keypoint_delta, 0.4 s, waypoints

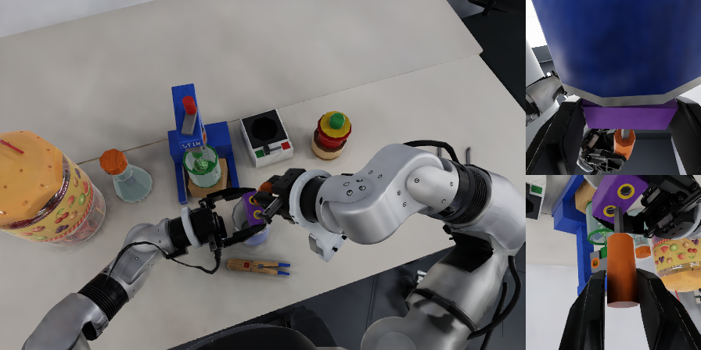R 2 451 170, -55 74 37, -65 -10 -76, 19. L -14 534 172, 95 -10 29, -30 -12 94, 52. Camera 680, 0 92 40, 100 0 0

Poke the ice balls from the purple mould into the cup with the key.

R497499507489497487514501515 L500500500504503488497500511
